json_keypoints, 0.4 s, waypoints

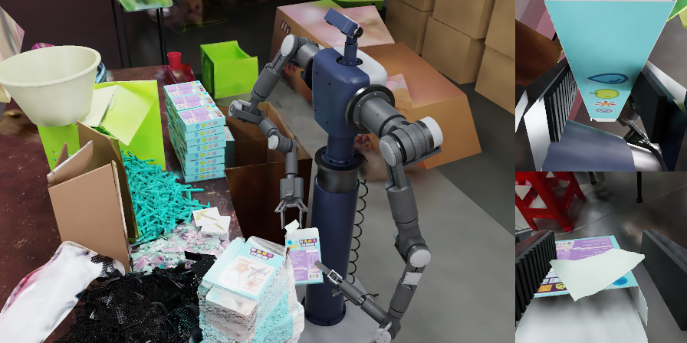R 233 105 44, 30 77 -56, 84 -49 -23, 58. L 166 219 -73, 45 -86 23, 37 42 83, 35. Camera 869 1473 1329, -28 -78 -56, -94 34 0
{"right": {"points": [197.1, 12.0, 111.3, 200.2, 124.0, 53.1, 266.2, 85.3, 35.2]}, "left": {"points": [111.8, 322.1, -100.7, 176.5, 230.3, -50.4, 156.1, 207.4, -95.5]}}

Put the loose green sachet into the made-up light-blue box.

{"right": {"points": [168.9, -14.2, 95.2, 157.0, 87.6, 22.7, 222.6, 58.3, 8.0]}, "left": {"points": [113.2, 323.2, -101.6, 177.9, 231.3, -52.2, 158.7, 209.4, -95.1]}}
